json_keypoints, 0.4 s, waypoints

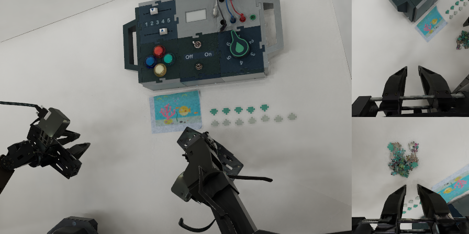R 261 -56 42, -4 4 -100, 54 84 1, 27. L 282 265 137, 24 -22 -94, -61 -79 3, 30. Camera 292 -200 859, 7 29 -95, 2 -96 -29
{"right": {"points": [265.9, -60.6, 162.2, 248.4, -75.5, 42.0, 274.0, -35.7, 42.7]}, "left": {"points": [253.3, 292.0, 250.2, 267.0, 245.9, 137.5, 297.5, 285.1, 136.1]}}

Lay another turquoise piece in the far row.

{"right": {"points": [229.1, -25.7, 153.7, 205.5, -37.0, 34.3, 237.9, -4.3, 33.7]}, "left": {"points": [253.4, 292.0, 250.3, 266.9, 245.8, 137.6, 297.4, 285.1, 136.1]}}
